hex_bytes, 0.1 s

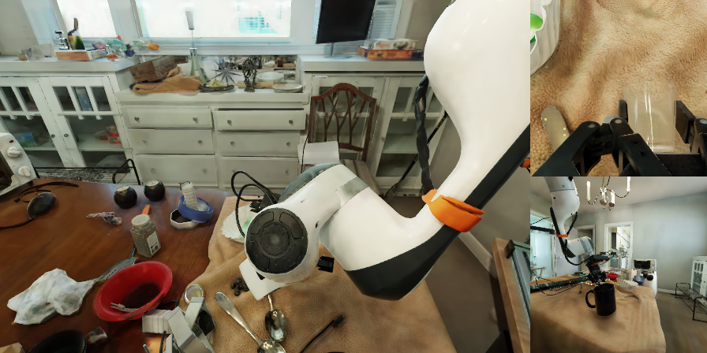R 76 461 406, 19 77 60, 95 0 -30, 46. Camera 511, -1 51 86, 100 1 0

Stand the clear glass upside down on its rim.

8157FF7DC7FB647803EDE
